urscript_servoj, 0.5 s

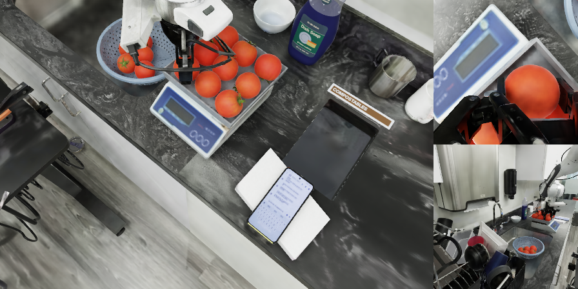R joints -22 30 -22 -113 17 140 -9, 450 -416 112, 0 1 -100, 73 68 1, 57. Camera 135 -717 672, 35 22 -91, 63 -78 6
servoj([-0.3775, 0.5176, -0.3838, -1.9743, 0.2979, 2.4369, -0.1498])
rq_move(89)

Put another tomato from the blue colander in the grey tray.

servoj([-0.3693, 0.5219, -0.3900, -1.9708, 0.2910, 2.4351, -0.1325])
rq_move(46)
